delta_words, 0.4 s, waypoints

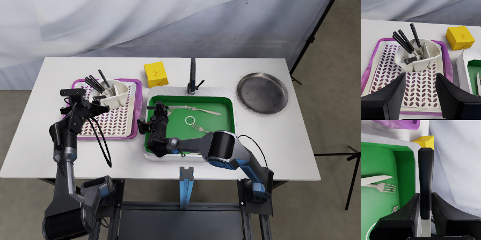R -83 831 499, 2 38 93, -2 -93 38, 15. L -336 710 452, -3 62 79, 100 0 4, 42. Camera 974, 0 88 47, 100 0 0

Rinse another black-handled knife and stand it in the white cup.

R right 43 up 2 away 2 tipleft 1 close 15 L right 38 down 11 away 9 tipaway 3 cw 2 tipright 4 close 1
